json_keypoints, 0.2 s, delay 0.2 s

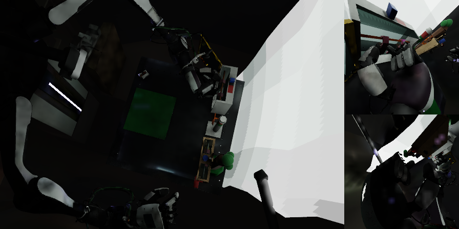R 529 -290 184, 34 87 -35, -76 3 -65, 26, tips 19 98 73, 20 47 77, 16 74 8, 35 72 0, 51 73 -14. L 606 186 97, 83 18 -53, 22 -98 0, 26, tips 33 -95 69, 30 -41 69, 21 -72 11, 36 -69 -3, 50 -67 -14. Camera 531 -268 1162, -7 25 -97, 97 26 0
{"right": {"points": [488.3, -394.6, 226.1, 546.2, -290.5, 198.8, 511.4, -289.2, 168.7], "thumb": [18.7, 98.3, 73.0], "index": [20.1, 46.8, 77.0], "middle": [15.9, 74.3, 8.5], "ring": [35.2, 72.4, -0.4], "little": [51.5, 73.1, -14.2]}, "left": {"points": [507.1, 164.2, 160.5, 611.5, 163.9, 97.0, 601.4, 208.9, 96.9], "thumb": [32.5, -95.1, 68.6], "index": [30.3, -41.3, 69.5], "middle": [20.5, -71.8, 11.5], "ring": [35.6, -69.5, -3.0], "little": [50.1, -67.5, -14.4]}}

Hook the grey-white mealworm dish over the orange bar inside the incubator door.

{"right": {"points": [488.2, -394.6, 226.3, 548.7, -290.7, 201.1, 509.0, -289.2, 166.7], "thumb": [18.8, 97.6, 72.9], "index": [20.1, 47.4, 76.9], "little": [51.5, 73.1, -14.1]}, "left": {"points": [501.5, 163.7, 164.5, 606.9, 160.8, 101.5, 595.4, 211.4, 101.3], "thumb": [32.5, -94.8, 68.5], "index": [30.3, -41.7, 69.3], "little": [50.0, -67.5, -14.5]}}
